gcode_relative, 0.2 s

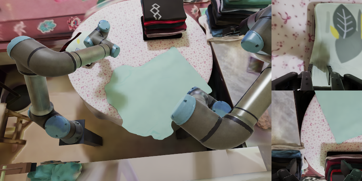R 371 -529 412, 46 0 -89, 1 100 0, 88. L 628 271 67, 20 33 -92, 48 78 39, 30. Camera -195 29 1082, 39 -2 -92, -9 -100 -2

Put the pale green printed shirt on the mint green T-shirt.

T2 G91 G1 X-1.1 Y-0.3 Z-2.0
